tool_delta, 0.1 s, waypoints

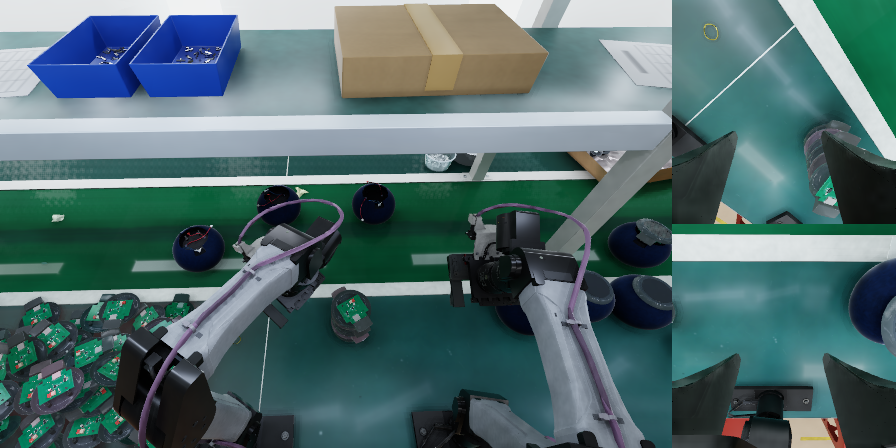R 293 626 309, -1 90 43, 100 0 4, 86. L -96 651 309, -35 90 24, 60 2 80, 86. Camera 799, 0 77 63, 100 0 0

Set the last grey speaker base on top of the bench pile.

R501499500500500500501 L503492497501500497501
